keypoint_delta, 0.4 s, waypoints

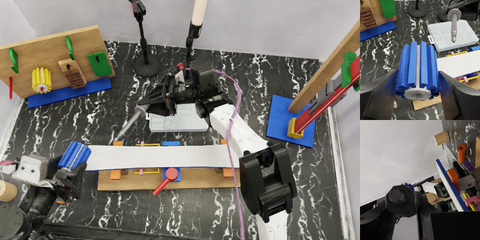R -93 690 361, -98 19 4, 17 92 -35, 22. L -245 625 174, 28 18 94, 96 -7 -27, 54. Camera 893, 1 91 41, 100 -1 0

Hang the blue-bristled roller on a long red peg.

R500500500504521492496479508 L420583576387506529463486489
